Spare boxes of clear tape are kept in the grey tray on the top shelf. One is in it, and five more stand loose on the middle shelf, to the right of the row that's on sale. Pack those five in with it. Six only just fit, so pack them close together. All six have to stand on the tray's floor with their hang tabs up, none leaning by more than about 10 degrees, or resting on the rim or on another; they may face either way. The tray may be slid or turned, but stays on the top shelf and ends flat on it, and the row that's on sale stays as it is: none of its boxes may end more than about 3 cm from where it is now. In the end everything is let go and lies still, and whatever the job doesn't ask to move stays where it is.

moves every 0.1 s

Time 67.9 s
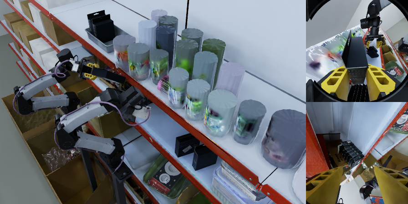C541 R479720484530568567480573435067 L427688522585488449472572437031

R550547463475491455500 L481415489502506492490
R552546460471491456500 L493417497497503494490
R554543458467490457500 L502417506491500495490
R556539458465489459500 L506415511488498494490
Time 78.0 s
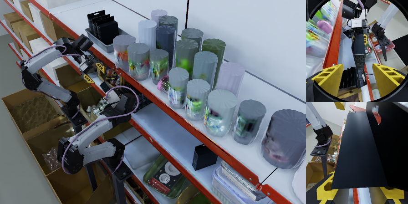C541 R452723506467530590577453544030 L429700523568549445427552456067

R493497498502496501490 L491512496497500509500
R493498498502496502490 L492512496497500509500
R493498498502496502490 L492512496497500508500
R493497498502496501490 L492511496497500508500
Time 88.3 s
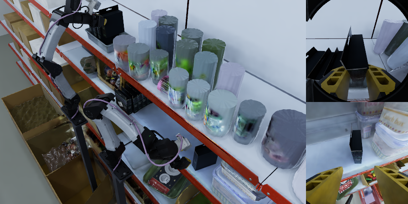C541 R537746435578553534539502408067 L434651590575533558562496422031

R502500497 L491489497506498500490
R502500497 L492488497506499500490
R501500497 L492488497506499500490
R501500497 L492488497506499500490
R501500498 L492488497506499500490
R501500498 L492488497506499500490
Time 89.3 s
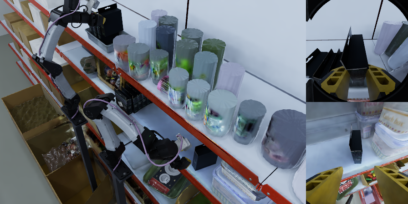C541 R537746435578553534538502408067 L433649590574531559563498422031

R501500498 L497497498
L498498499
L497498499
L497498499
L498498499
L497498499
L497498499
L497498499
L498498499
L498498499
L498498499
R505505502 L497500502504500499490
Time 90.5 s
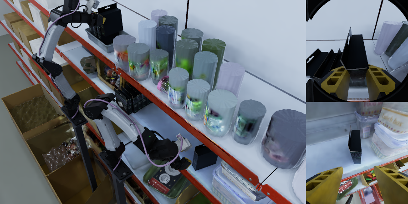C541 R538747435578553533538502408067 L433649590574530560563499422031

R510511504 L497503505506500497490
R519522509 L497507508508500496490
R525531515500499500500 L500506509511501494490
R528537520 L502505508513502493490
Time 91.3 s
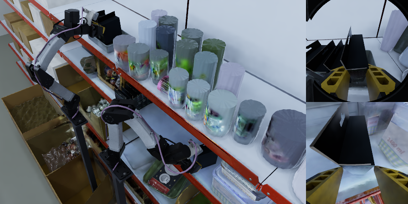C541 R552765442576555535541502409067 L430665593573522564565503424031

R519511508500502498500 L503516498511502495490
R514502505500502497500 L500510505509502495490
R509497503500502497500 L496505510508502496490
R504497503500501498460 L494501512507502496490
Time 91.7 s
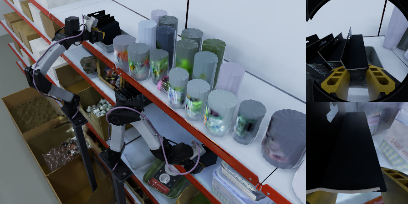C541 R556766443577554534539501408058 L428672595574518565565504424031

R502499503500501500460 L494500510507503497490
R501500504501500500460 L496503507506502498490
R501500504501500500468 L498505506506501499490
R501500504501500500470 L499504505505500500490
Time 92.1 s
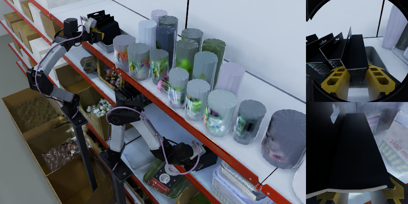C541 R556766442577554533539501408030 L427673596577514563563504422031

R501500504501500500470 L499502505504499500490
R504485504501499495470 L499502506503498501515
R508471503501499490490 L499503506503498501515
R503457503502498487490 L499503505502498501513
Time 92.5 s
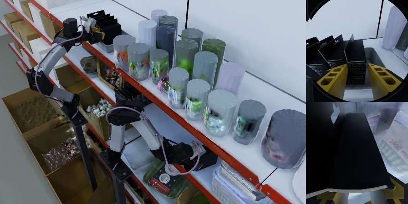C541 R556766442578553533539501408030 L427672596577512563563506422044

R498444502503497484490 L499506505
R478447506504494486490 L494509501
R457462512505490492490 L488509497
R434485524504485500490 L482507487498500502500
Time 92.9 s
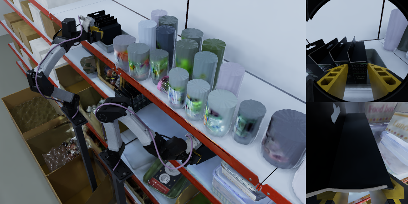C541 R551751442583543536541497409030 L424670596575509566565508425044

R422501536502479505490 L480507479497502504500
R418506549501473507490 L488511466497509507523
R418506555501470507490 L496514458498514509523
R420506561501466508490 L509522447499523513512
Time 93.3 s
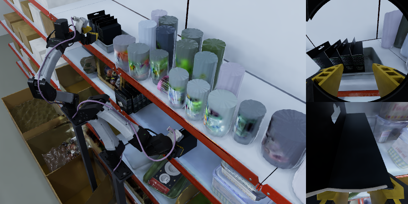C541 R529750453572547551558497419030 L418668587577508563562514423067

R420507565501464509490 L518530441501529516500
R418506568501461511490 L524536434503536519500
R414502566502460512490 L525543430505540520500
R411496558502459512490 L523544427507543519500
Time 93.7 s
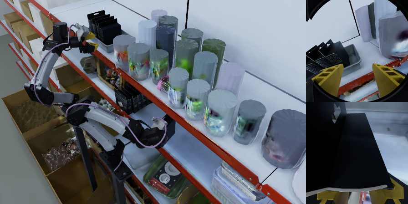C541 R508751471546555570583500445030 L424674568591517537531531410067

R410487551502460511490 L519544427509544518500
R410479546502458506490 L514545431509545517500
R407475543503457503490 L511547435508545516500
R413473538506456497490 L507549439508545516500
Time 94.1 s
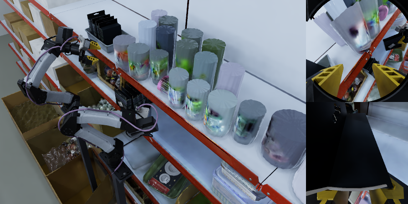C541 R484746485512559580599500485030 L429682548596528498485547413067

R421472534509457492490 L505550441507545515500
R434469532514460487490 L500551443507544515500
R443466531518463483490 L495550445506542514500
R453461530524467482490 L491544453505537513500
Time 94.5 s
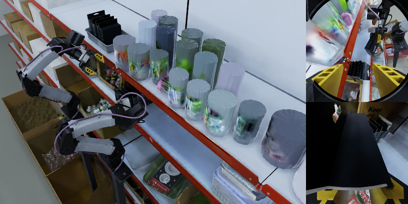C541 R464738496486553584594481528030 L430693532583540461445553436067

R459456530528470482490 L489539460504531512500
R465458525527475487490 L488532471502523510500
R469463520525478490490 L488528478500517510500
R477473513519484495490 L489522487498509509500
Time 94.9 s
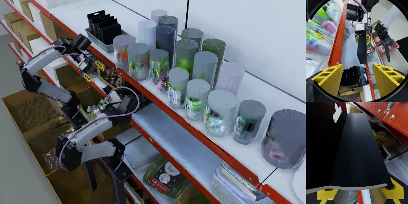C541 R455727503471536589579456543030 L429698525571546447431556455067

R482480509514488498490 L491519490496506509500
R487487504510492500490 L492517492495504509500
R490492501506494501490 L492516492495503510500
R492497499504496502490 L492516492494503510500
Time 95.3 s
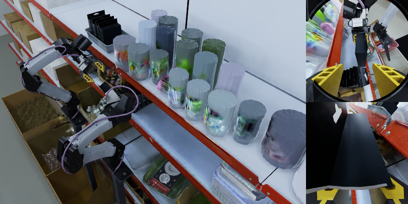C541 R453723506468530590575451544030 L429699524570546446430557457067

R492499499503496502490 L492516492494502510500
R492499499503496502490 L492515493494502510500
R492500499502496502490 L493515493494502510500
R492500498502496502490 L492515493494502510500
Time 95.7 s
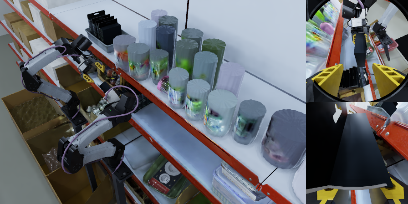C541 R453722506468529590575450543030 L429699524570547446429557458067

R492501498502496502490 L493515493494502510500
R492501498502496503490 L493515493494502510500
R492501498502496503490 L493515493494502509500
R492501498502496502490 L493515493494502509500
R492500498502496502490 L493515493494502509500
R492500498502496502490 L493514493494502509500
R492500498502496502490 L493514493494502509500
R492500498502496502490 L493512494495502508500
R492500498502496502490 L494511494495501507500
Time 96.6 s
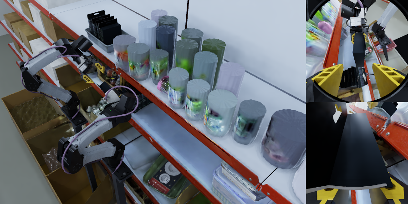C541 R452722506467529590575450544030 L428700524569548445428555457067

R493500498502497502490 L494510494495501507500
R495500499501498502490 L494510495495501507500
R498500500 L494508495496501506500
L494508495496501506500
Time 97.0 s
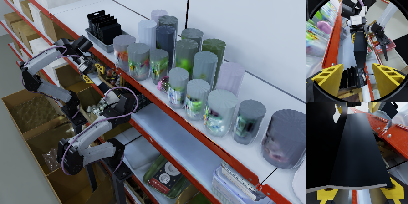C541 R451722505465527589575451545030 L428701524568548445428554457067

L494508495496501506500
L494508495496501506500
L494508495496501506500
L495507496496501506500
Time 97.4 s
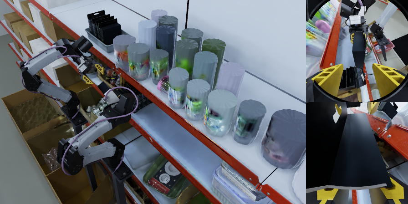C541 R451722505464527589575451545030 L428702523567549444426552457067

L497506497497501504500
L498503498498501503500
L499502498
L500501498
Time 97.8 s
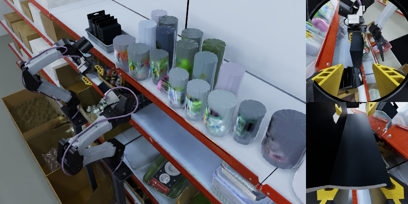C541 R451722505464527589575451545030 L427703523566550443425549456067

hold
hold
hold
hold
R499500500 L504503497
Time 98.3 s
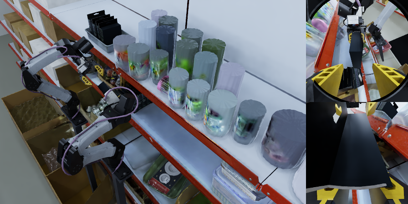C541 R451722505464527589575451545030 L427703522565550442424549457067

L509506495
L515508492500501499500
L520507491500499497500
L524505490500497496500
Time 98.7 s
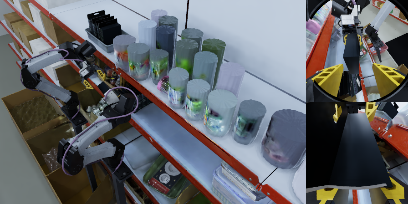C541 R451722505464527589575452545031 L429707517560551438420546460067

L526503490500496495500
L525499494500494494500
L522498496500494495500
L517494501500494495500
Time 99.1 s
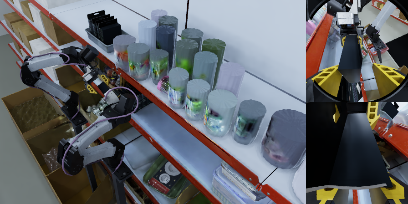C541 R451723505464527589575452545031 L434710513560550438421546460067

L513492503500495495500
L509493505500495495460
L507494504501497496460
L505495503501497496460
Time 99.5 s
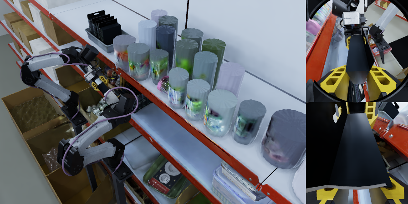C541 R450723505463527589575452546030 L436709514563548440423548458031

R502499501 L503498502500498498468
R502499501 L502497502500498498470
R502499501 L503498502500499499470
R502499501 L503498501500499499470
R502499501 L502497501
R502499501 L502497501
R502499501 L501497501
R502499501 L501497501
R502499500 L501497501
L501497501
L501497501
L501497501
L501498501
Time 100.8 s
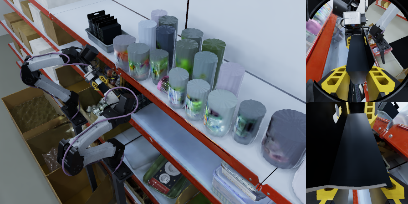C541 R450723505464527589575452545031 L436709514564548440424548457030

L501498501
L501498501
L501498501
L501498500
L501498500
L501498501
R500499500500500499538 L501498501
R500499500500500499538 L501498501
R499499500500499500531 L501498500
R499503500 L502496500
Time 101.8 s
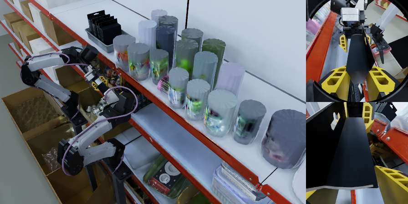C541 R451721506464526590574449544067 L436709514563549440423547457030

R498505499 L502496500
R498506499 L502496501
R498505499 L502496501
R500505495497499502500 L499488504500500494490
R502505490497499501500 L495480506500502492490
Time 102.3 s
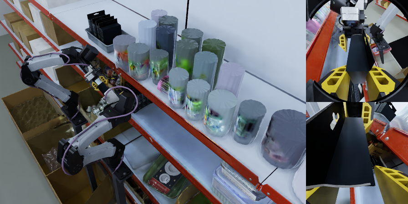C541 R452720506466526590574448543067 L436710515564549441423547456030

R502505485496499502500 L494469506500502489490
R499506481496497504500 L493458502500504486490
R494505481496495506500 L493439495499501485490
R490504483497494507500 L493427493498497485490
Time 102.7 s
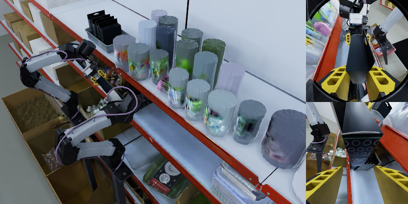C541 R457719502470528591573446541067 L435700517569544443428553454030

R485505487498493507500 L491412492493491485490
R483506490499494507500 L491405495488486485490
R485506493499495507500 L491402501482483486490
R488505495499496507500 L493399507477481485490
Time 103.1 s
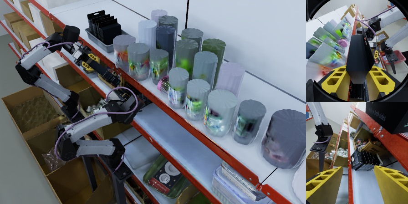C541 R456719500467528590572445543067 L430672513579527445441557443030

R489504495498497507500 L498398512471480485490
R490504496498497508500 L501396514468482485490
R491504496498498508500 L506397523465481484490
R491504497498498508500 L508396530464479482490
